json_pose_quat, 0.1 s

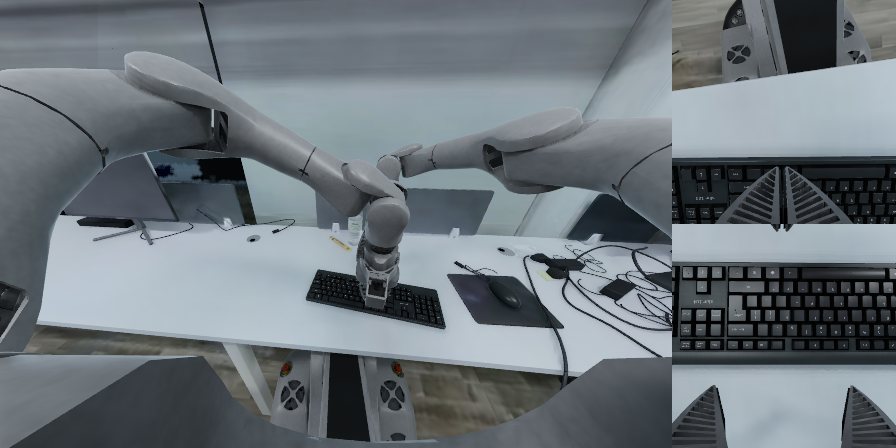R 291 -119 87, -10 3 -99, 23 97 0, 119. L 118 -80 85, 17 -4 -99, 23 97 0, 3. Base. Camera -238 25 557, 86 0 -51, 0 -100 0
{"right": {"position": [0.291, -0.119, 0.087], "rotation": [0.052, -0.118, -0.992, -0.008], "gripper": 0.119}, "left": {"position": [0.118, -0.080, 0.085], "rotation": [0.085, 0.117, 0.989, -0.011], "gripper": 0.003}, "base": [0.000, 0.000, 0.000]}

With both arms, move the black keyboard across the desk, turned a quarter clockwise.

{"right": {"position": [0.285, -0.126, 0.061], "rotation": [0.056, -0.119, -0.991, -0.003]}, "left": {"position": [0.116, -0.080, 0.062], "rotation": [0.083, 0.117, 0.990, -0.011], "gripper": 0.004}}
